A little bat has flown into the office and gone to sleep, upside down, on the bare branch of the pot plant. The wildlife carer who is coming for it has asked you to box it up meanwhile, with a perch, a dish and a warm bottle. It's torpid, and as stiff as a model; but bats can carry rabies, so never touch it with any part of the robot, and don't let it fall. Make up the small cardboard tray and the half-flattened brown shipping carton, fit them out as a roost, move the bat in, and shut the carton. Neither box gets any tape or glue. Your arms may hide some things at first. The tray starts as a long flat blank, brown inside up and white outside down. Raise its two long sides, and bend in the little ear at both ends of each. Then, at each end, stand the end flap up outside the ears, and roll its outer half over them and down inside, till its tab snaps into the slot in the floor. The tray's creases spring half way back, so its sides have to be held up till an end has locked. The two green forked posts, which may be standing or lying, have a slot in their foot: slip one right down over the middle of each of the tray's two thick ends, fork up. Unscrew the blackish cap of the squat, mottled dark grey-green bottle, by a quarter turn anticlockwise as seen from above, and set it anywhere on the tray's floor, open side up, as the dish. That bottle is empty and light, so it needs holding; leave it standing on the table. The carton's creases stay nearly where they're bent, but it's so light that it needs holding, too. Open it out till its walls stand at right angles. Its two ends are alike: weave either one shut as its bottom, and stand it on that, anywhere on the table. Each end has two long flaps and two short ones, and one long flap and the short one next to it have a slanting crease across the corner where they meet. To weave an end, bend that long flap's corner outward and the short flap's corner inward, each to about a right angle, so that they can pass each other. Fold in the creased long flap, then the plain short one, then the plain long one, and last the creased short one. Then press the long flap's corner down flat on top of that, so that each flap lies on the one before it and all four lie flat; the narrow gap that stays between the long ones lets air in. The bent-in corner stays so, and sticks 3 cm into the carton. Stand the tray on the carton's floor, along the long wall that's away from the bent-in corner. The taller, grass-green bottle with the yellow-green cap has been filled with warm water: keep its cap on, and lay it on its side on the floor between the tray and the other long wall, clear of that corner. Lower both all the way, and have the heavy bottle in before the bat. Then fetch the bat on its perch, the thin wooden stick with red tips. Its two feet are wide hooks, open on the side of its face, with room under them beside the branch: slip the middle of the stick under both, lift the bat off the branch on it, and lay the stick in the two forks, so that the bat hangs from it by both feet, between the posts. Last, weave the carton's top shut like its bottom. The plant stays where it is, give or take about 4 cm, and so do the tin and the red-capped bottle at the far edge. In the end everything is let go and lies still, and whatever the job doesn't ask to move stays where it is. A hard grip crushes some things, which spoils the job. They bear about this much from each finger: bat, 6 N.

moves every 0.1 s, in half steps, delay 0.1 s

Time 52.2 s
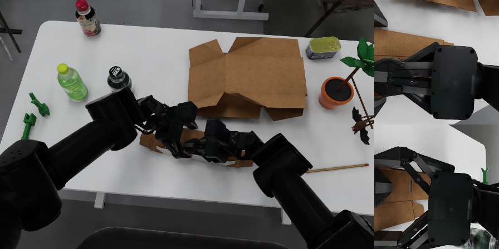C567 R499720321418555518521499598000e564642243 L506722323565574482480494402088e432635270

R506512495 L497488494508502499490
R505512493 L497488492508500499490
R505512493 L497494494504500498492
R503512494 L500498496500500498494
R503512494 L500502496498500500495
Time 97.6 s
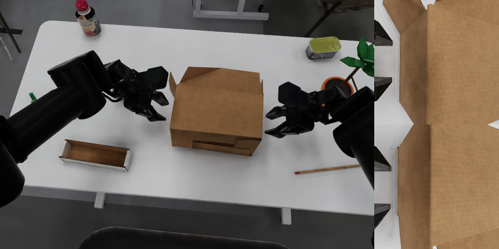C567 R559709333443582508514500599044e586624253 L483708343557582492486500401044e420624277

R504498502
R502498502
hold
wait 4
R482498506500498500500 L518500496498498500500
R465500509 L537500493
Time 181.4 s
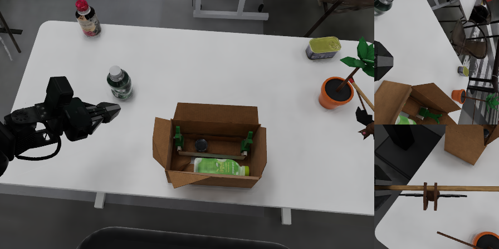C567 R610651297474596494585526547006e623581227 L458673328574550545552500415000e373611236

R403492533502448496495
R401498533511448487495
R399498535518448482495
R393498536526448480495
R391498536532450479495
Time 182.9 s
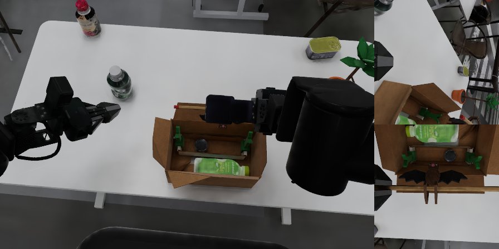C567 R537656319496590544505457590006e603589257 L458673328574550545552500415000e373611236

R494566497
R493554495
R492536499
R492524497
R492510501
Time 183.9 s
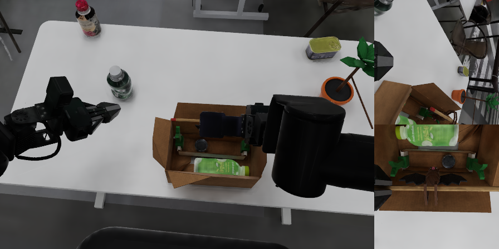C567 R536670318496590543505458590006e601596257 L458673328574550545552500415000e373611236

hold
hold
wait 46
R500510502500504500495
R500518502500508500495
R498536500
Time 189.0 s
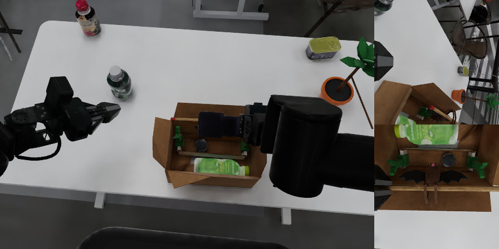C567 R536671319497590543506457590006e600597258 L458673328574550545552500415000e373611236

R498546498
R502558496
R502566496
R504564496498500498495
R504556496
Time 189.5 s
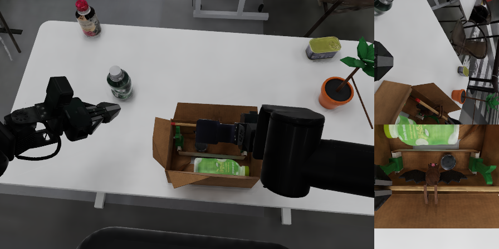C567 R535683319498590544507457590006e598603257 L458673328574550545552500415000e373611236

R502544498498500496495
R502538498
R500528498
R504524498
R502518498
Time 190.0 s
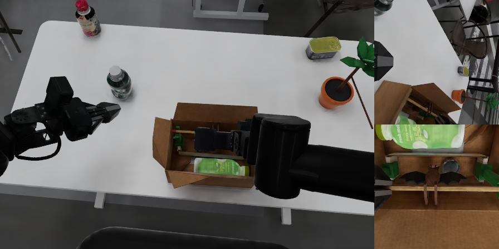C567 R536692319499590543506457590006e595607258 L458673328574550545552500415000e373611236

R502514498
R500512500
R500510500
R502506500
hold
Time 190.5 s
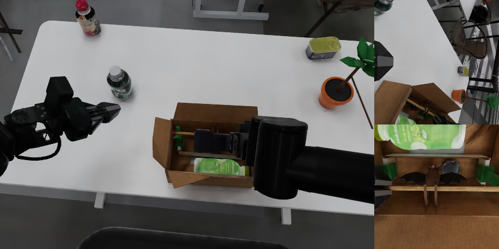C567 R536695319499590543506457590006e595608257 L458673328574550545552500415000e373611236

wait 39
R500500500500500500514
R500500500500500500513
R500500500500500500510
hold
hold
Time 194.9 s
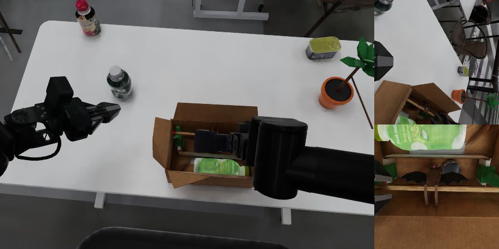C567 R536695319499591542506458590017e595608257 L458673328574550545552500415000e373611236

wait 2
R499460490
R500422480
R498384480503502508500
R502372478503504514500
R503382464501510534500 L526480472495504511500
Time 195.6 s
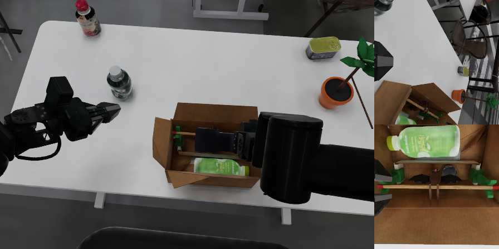C567 R535680313497591541508459591018e600603254 L458673328574550545552500415000e373610237

R501400448499514552500 L549460443490508519500
R512446415495518559495 L575450419490514523500
R514482388495520557494 L584462408490514527500
R519522378493520555492 L593476401488516527500
R517546382491518555495e552456323 L599484401488516525500
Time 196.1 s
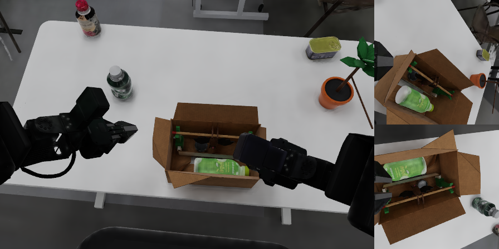C567 R534663294460581542536472589012e620600227 L471668310564570533546500411000e374608241

R520592416489516553495 L600506406490516523500
R516628450487516553500 L598524411490516523500
R495612470487514537495 L583540442491512515500
R468574481490508521500 L572544475496510504500
R463522495497502510500 L532532493e528510522
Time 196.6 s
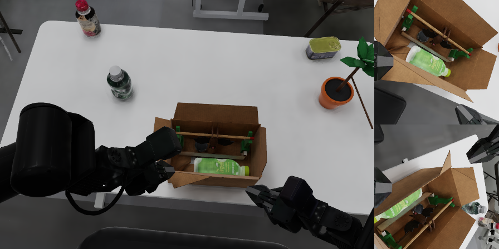C567 R535683280434561545554497584000e624601205 L491675289551584520536500407000e392628253

R486508499 L511510493e505494516
R494498501 L499498506
R492496501
R492496501
R492496503
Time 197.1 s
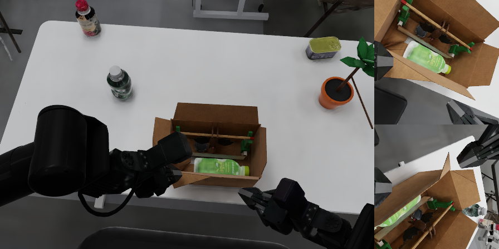C567 R532685280434560544555499583000e623604206 L494678289550584519535500406000e395629255

R494496501
hold
hold
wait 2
Le492480517
Le483456532
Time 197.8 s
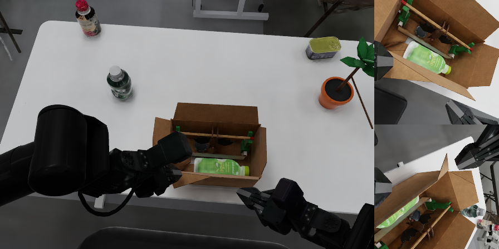C567 R531685280433560544555499584000e623605206 L494678288551584518535499406000e395628256

L494500505e480442540
L496500504e482436542
L496500504e482430544
L493500507e484422546
L491502507e486416545
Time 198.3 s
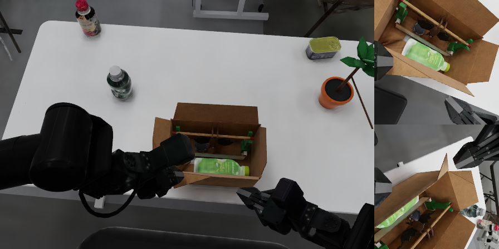C567 R531684280433560544555499584000e623605206 L495677288551584518533500406000e391617263

L489502507e490412545
L488502505498494502500e496404549
L488502505e501394552
L489502507e504404546
L485504509500494502500
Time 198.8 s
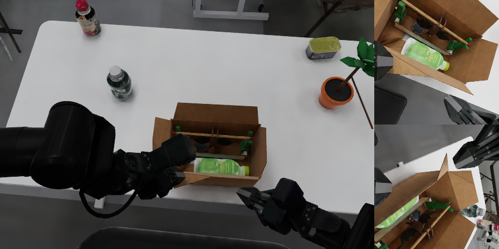C567 R531684280433560544555499584000e623605206 L496677287551584517533499406000e391606270

L483504512500494502500
L485506507498494500500e498448518
L488506505498494500500e500450518
L485504507498492502500
L485502509498492502500
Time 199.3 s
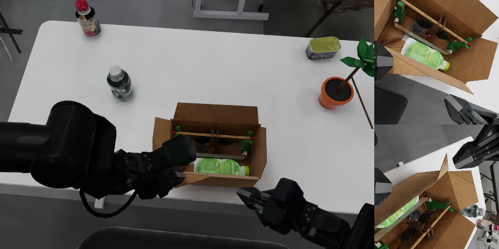C567 R531684280433560544555499584000e623605206 L496677288551584517532500405000e391600273

L485504507498492500500
L487504507
L490506501
L496504498
hold
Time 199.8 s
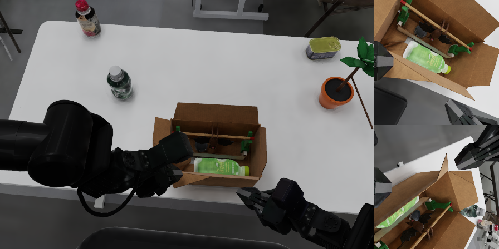C567 R531684280433560544555499584000e623605206 L494677289550585519535500406000e391597274

hold
hold
hold
L503520490500502500500
L508538481
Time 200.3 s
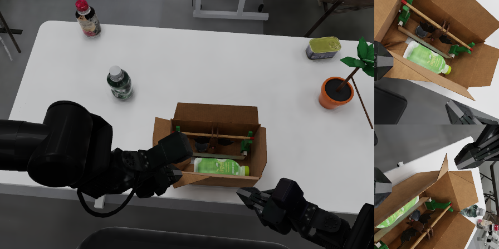C567 R531684280433560544555499584000e623605206 L494678289550584519535500406000e391597274

L507550471
L505552471
L500544476
L496536480
L481494492490486499514
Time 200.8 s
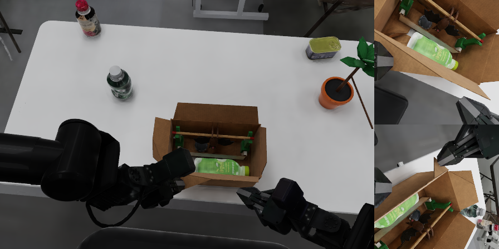C567 R531684280433560544555499584000e623605206 L496688285550584519535500406000e392602273

L463458495480470498507
L462448526473448494513
L466460543465432493508
L466468547461426494517
L464470545461426494513
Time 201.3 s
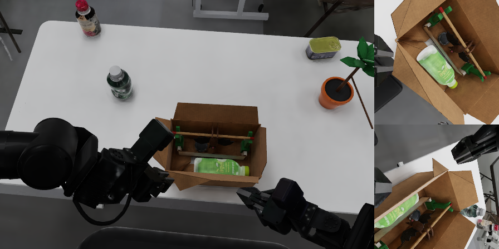C567 R531684280433560544555499584000e623605206 L488680288546587517569477432016e385599268

L464472545463428491508
L464472545463428491500
L468484547463430493500
L475494551463434495500
L497528532480464498500
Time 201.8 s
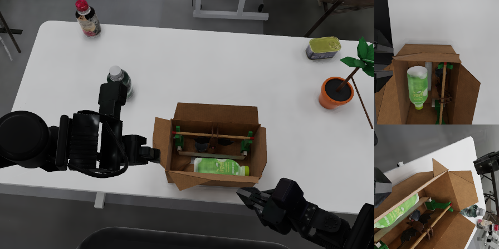C567 R531684280433560544555499584000e623605206 L479674299541590513591458501026e381597263

L520554518498492498500
L520542498498500498480
L507516493498500500480
L502502498500500500488
hold
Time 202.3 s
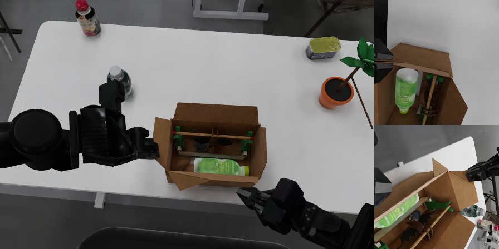C567 R531684280433560544555499584000e623605206 L481681303540590513590458512005e383601265

L504500498
L504500498
hold
L504500498491488515500
L506500499483476532500
L514494499483474536500
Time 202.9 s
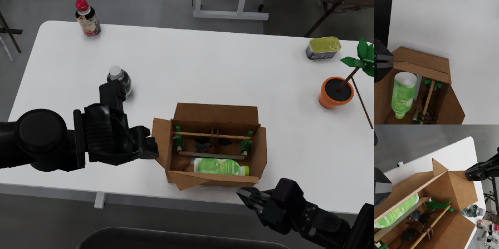C567 R531684280433560544555499584000e623605206 L480681303532594511592467520003e386602267

L516494501483474536500
L516496501481474536500
L516496503483474536500
L527486489492486519512
L538476474498498504512e537476531
